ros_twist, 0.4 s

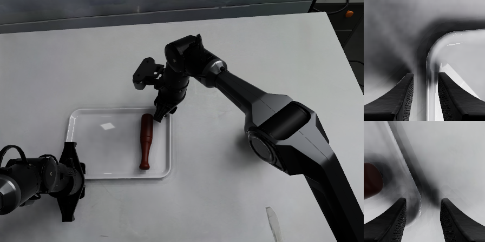R 447 1 22, 5 21 -98, 85 -52 -7, 33. L 284 224 18, 36 -5 -93, 92 -12 36, 24. Camera 17 23 745, 47 -7 -88, -14 -99 0

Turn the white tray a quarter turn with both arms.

right_twist: {linear: {x: 0.000, y: 0.000, z: 0.000}, angular: {x: 0.00, y: 0.00, z: 0.00}}
right_gripper: {position: 0.033}
left_twist: {linear: {x: 0.000, y: 0.000, z: -0.001}, angular: {x: 0.00, y: 0.00, z: 0.00}}
left_gripper: {position: 0.023}
